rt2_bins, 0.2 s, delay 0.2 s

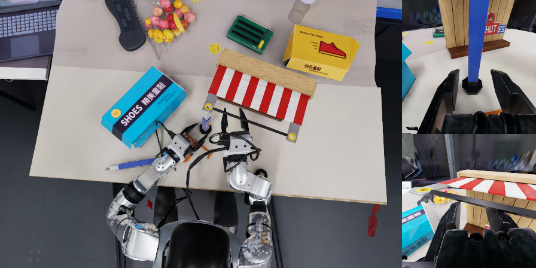R 359 -33 239, 98 22 -1, 22 -98 2, 36. L 331 51 62, 80 -57 -16, -58 -81 0, 45. Camera 154 24 919, 19 3 -98, 17 -99 1

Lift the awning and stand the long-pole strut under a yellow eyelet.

0 128 128 125 128 127 128 147 128 128 128 128 128 128 118
